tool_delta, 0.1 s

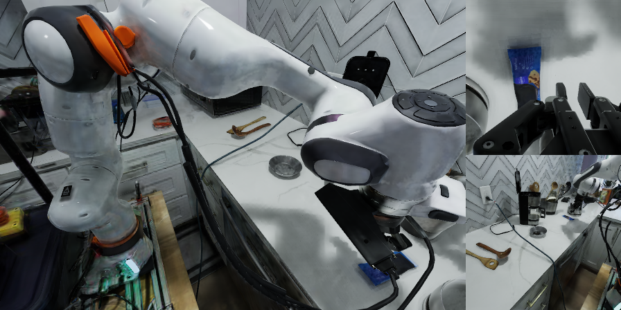R 299 408 262, 24 96 16, -27 -9 96, 20. Camera 515, -1 57 82, 100 2 0

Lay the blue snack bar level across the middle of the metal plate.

R486469521506503494500
